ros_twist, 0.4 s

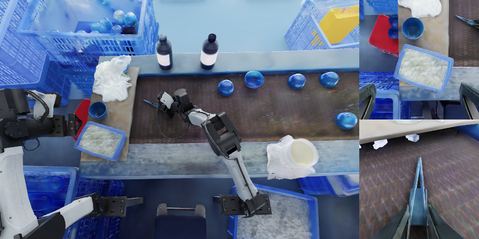R 491 72 13, 34 82 -47, 92 -38 0, 22. L 277 354 336, 45 -1 -89, -1 -100 1, 98. Camera 48 -44 918, 37 1 -93, -1 -100 -2

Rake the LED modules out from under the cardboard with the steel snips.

right_twist: {linear: {x: 0.000, y: -0.002, z: 0.000}, angular: {x: 0.00, y: 0.00, z: 0.00}}
right_gripper: {position: 0.000}
left_twist: {linear: {x: 0.000, y: 0.000, z: 0.000}, angular: {x: 0.00, y: 0.00, z: 0.00}}
left_gripper: {position: 0.098}
